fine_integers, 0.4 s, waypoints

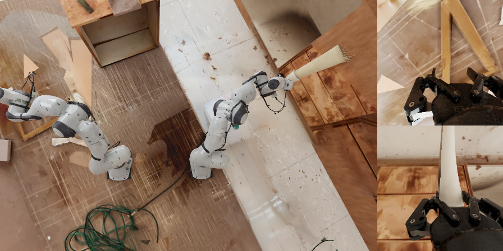R 582 -948 224, 32 -66 -68, 90 43 0, 67. L 372 905 123, 0 0 -100, -99 12 0, 88. Camera -7 0 1842, 15 -12 -98, -1 -99 12
58183,-94783,22373,12677,20169,-5566,6660,37224,90458,12318,20873,-23440,1,8778

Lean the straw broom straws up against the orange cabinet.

58424,-95738,21721,12677,20215,-5637,2660,37364,90490,12375,20913,-23457,52,8741
